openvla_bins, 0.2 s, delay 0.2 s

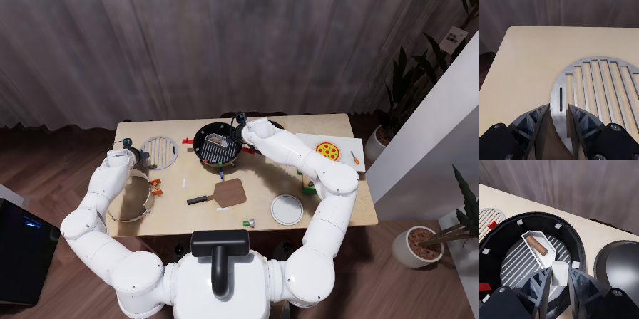R -14 -103 1253, -38 -6 92, 86 -39 33, 18. L -470 -25 1366, -5 -16 99, 100 -9 4, 20. Camera 1224, -1 -50 -87

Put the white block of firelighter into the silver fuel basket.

120 136 146 141 120 117 0 128 128 128 128 128 128 60
